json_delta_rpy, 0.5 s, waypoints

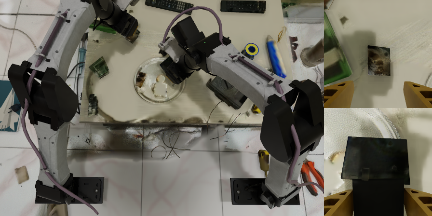R 396 -36 48, 20 26 -94, 75 -66 -2, 49. L 531 142 113, 33 -23 -91, -60 -80 -1, 51. Camera 83 16 743, 25 0 -97, 1 -100 0

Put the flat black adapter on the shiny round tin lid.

{"right": {"position": {"x": -0.4, "y": 5.7, "z": -4.5}, "rotation": {"roll": 1.0, "pitch": -1.4, "yaw": -0.5}, "grip": 0.07}, "left": {"position": {"x": 3.1, "y": -1.1, "z": -13.0}, "rotation": {"roll": -0.8, "pitch": 0.4, "yaw": -0.3}}}
